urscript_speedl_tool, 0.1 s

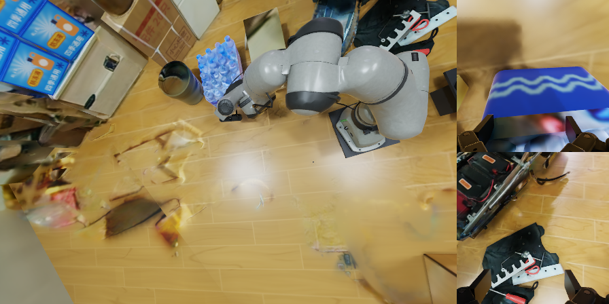R 753 621 679, -17 87 47, 96 3 29, 88. L -270 1051 342, -17 92 37, -99 -16 -4, 88. Camera 1209, -27 96 3, 96 27 0

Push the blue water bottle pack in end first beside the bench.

speedl(in_tool([0.000, 0.000, 0.000, 0.00, 0.00, 0.00]), a=5) # right
rq_move(0) # right
speedl(in_tool([-0.024, -0.012, -0.001, 0.03, 0.01, -0.13]), a=5) # left
rq_move(1) # left
